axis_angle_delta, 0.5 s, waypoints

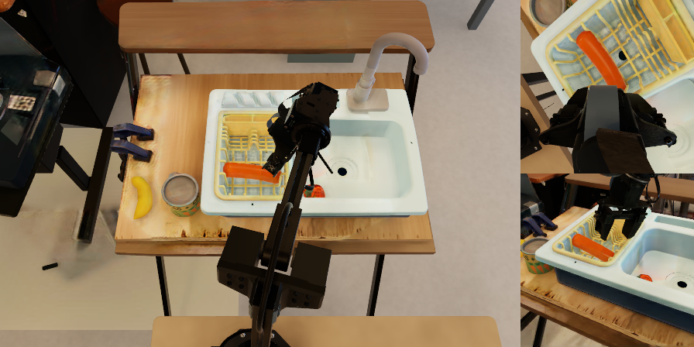R 329 -27 94, -10 31 -95, 83 -50 -25, 43. Camera -5 -2 723, 44 1 -90, 3 -100 0

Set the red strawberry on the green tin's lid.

position: -1.6 -4.7 -0.4; rotation: -0.04 0.27 -0.96 33.5; gripper: 4.3
